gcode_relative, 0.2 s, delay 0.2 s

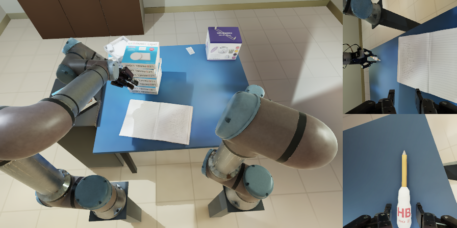R 330 -349 19, 0 0 -100, -94 35 0, 41. L 476 174 245, -13 -73 -67, 11 66 -74, 35. Camera -161 21 974, 53 -2 -85, -6 -100 -1

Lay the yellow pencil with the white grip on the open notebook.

T1 G91 G1 X0.0 Y0.0 Z0.0 A0.0 B0.0 C0.0 S41.5
T2 G91 G1 X0.0 Y0.0 Z0.0 A0.0 B0.0 C0.0 S34.9
